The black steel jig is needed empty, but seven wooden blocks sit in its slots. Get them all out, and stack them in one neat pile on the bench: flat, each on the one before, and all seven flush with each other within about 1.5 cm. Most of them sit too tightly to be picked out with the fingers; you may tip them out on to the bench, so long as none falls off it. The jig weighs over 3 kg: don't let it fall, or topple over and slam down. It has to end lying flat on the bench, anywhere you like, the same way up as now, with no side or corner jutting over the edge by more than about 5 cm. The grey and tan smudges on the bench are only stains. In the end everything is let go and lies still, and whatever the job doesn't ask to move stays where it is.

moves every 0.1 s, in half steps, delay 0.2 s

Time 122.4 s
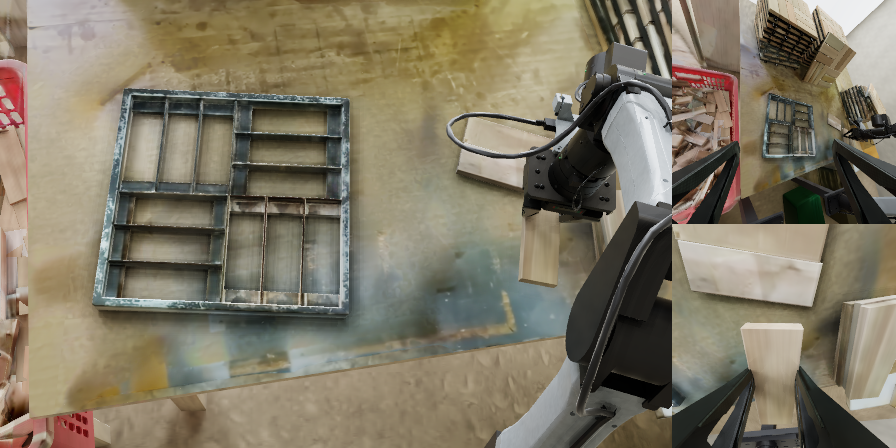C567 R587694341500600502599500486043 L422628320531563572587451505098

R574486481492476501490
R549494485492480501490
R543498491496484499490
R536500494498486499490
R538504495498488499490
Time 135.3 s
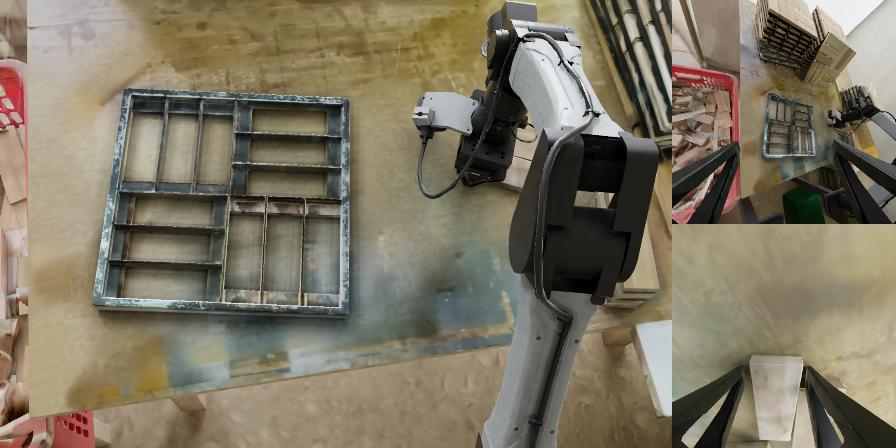C567 R566713365497600498523502597065 L422628320531563572587451505098

R500496497
R498496499
R498496499
R497496500
R497496500
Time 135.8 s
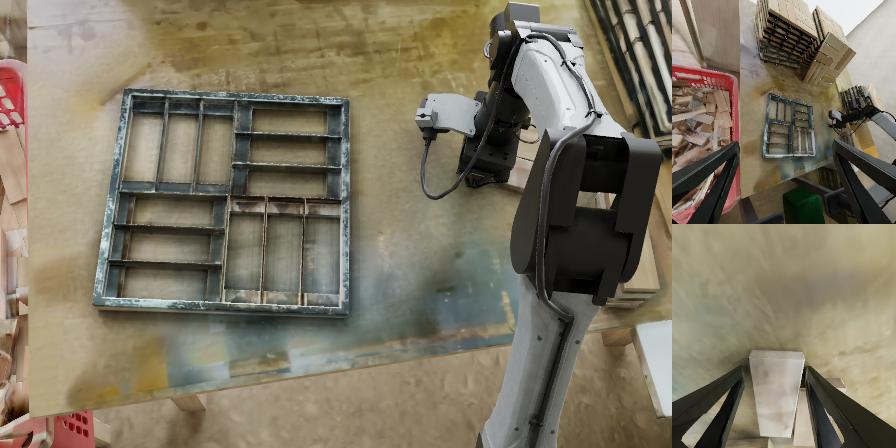C567 R567713365499600498523503597065 L422628320531563572587451505098

R497496500
R497496500
R496496502
R498498503
R498498503502500501460
R498498503502500501460
R499498504502500501460
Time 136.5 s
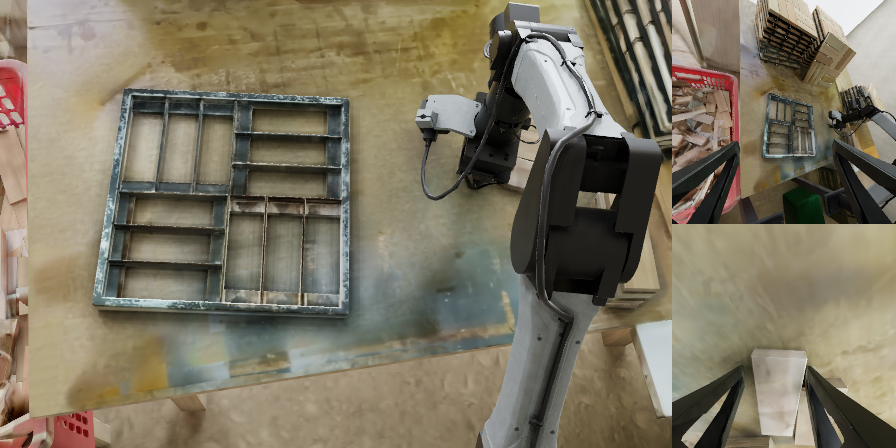C567 R567713364499600497523503597046 L422628320531563572587451505098

R498498506504500501460
R498498506504500501460
R498498506504500501460
R498498506
R498498506
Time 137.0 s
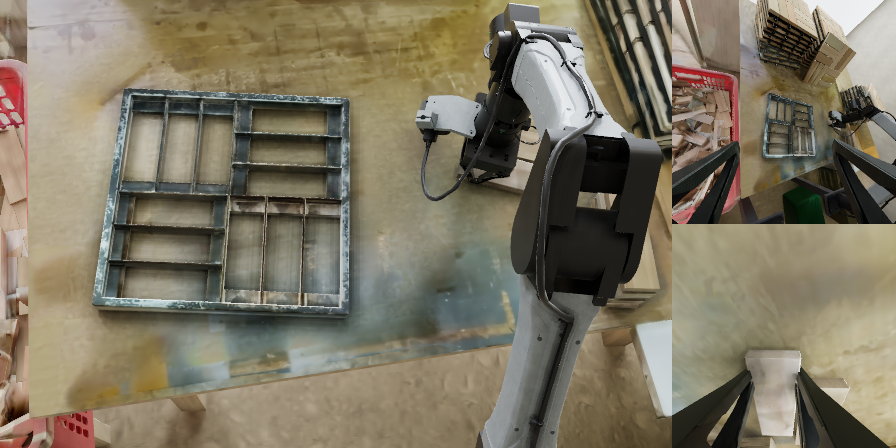C567 R567713364499600497523503597044 L422628320531563572587451505098

R498498506
R498498506
R499498504
hold
hold
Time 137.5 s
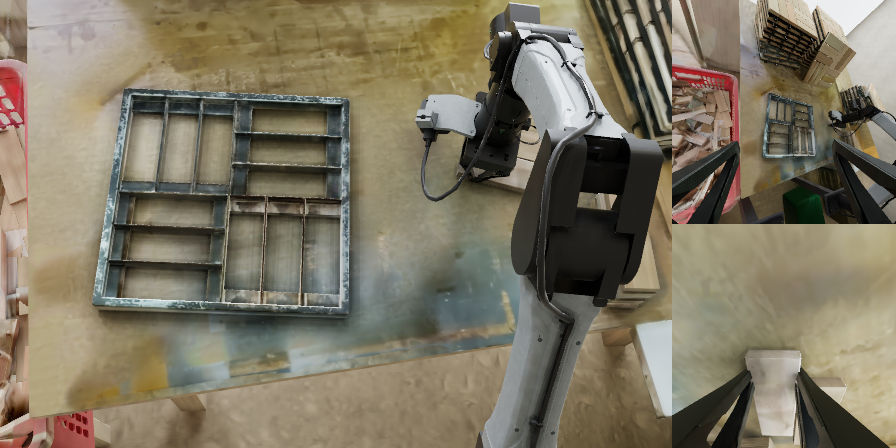C567 R567713365499600498523502597044 L422628320531563572587451505098

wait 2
R498452499
R498406499
R517380493499516502490
R534374482500530500490
R551398462494544501490
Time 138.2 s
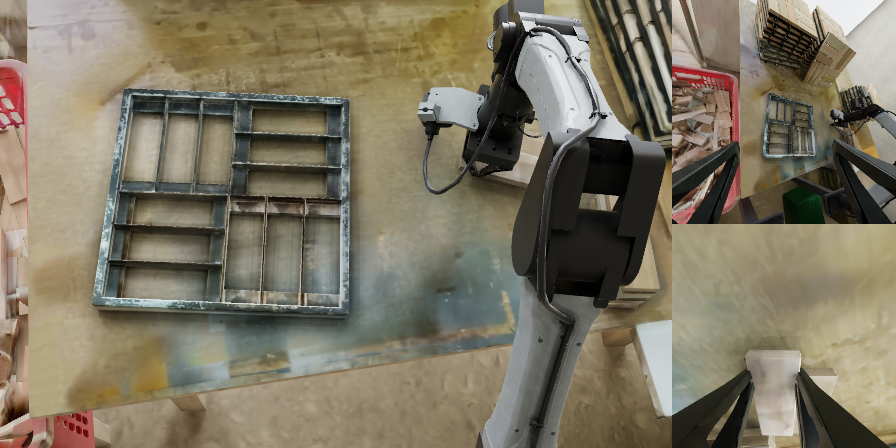C567 R567700367499600502525498597044 L422628320531563572587451505098

R557422450487552501490
R556450451486554502490
R552466456489554502490
R551482458492554501490
R552488463494554501490
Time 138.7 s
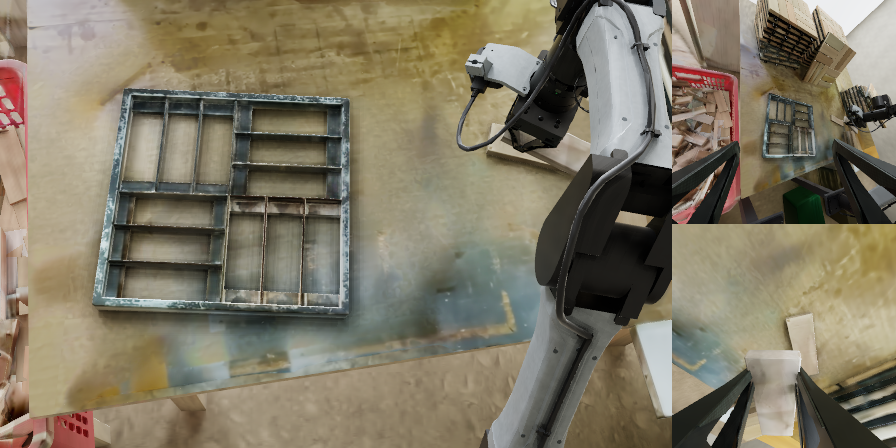C567 R578687362499600501550500587044 L422628320531563572587451505098

R552494463496554499490
R551500465494554501490
R553504466494554501490
R553504469497554500490
R553504469497554500490
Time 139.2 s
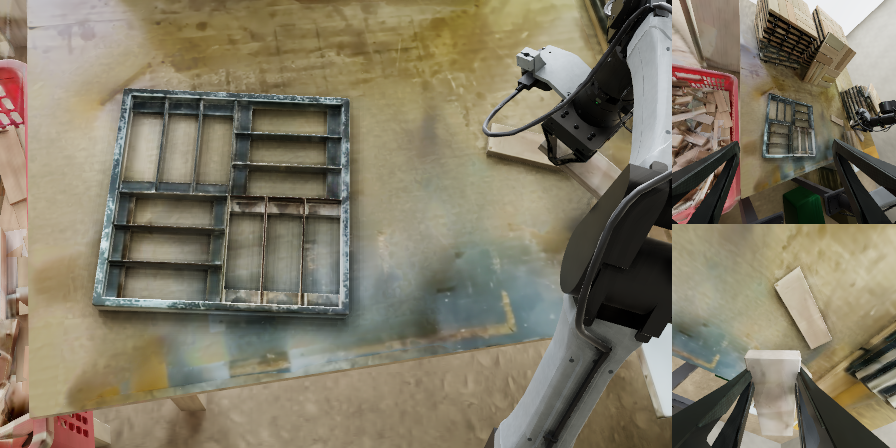C567 R590685355499600500577501564044 L422628320531563572587451505098

R554502472498554499490
R555504477501554498490
R554508474500554500490
R552514478498552499490
R547516482498548499490
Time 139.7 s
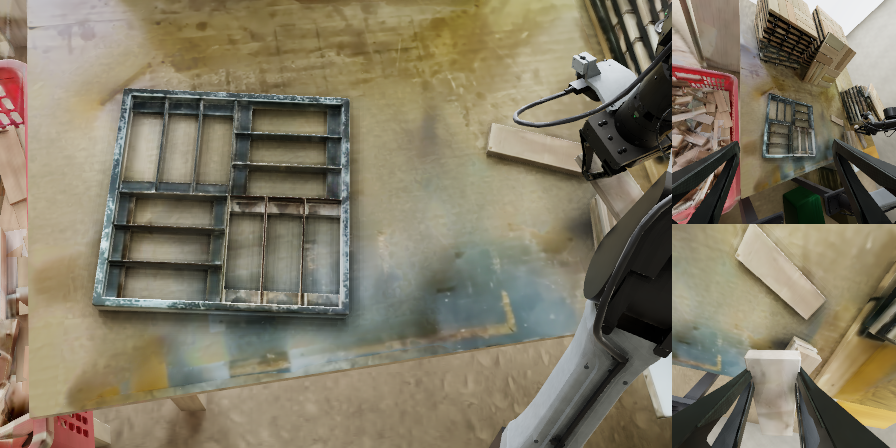C567 R602686349498600500593502536044 L422628320531563572587451505098

R537518485498540499490
R531522487498534499490
R524520490498528499490
R522518493501524498490
R521516495501520498490
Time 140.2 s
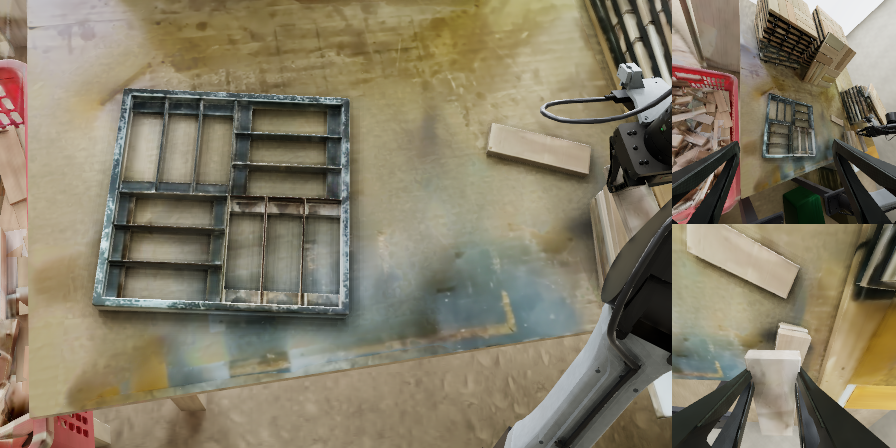C567 R608688346498600500599502516044 L422628320531563572587451505098

R521514495501518498490
R522510496501518498490
R519510497501518498490
R514508498498514499490
R508508499498510499490
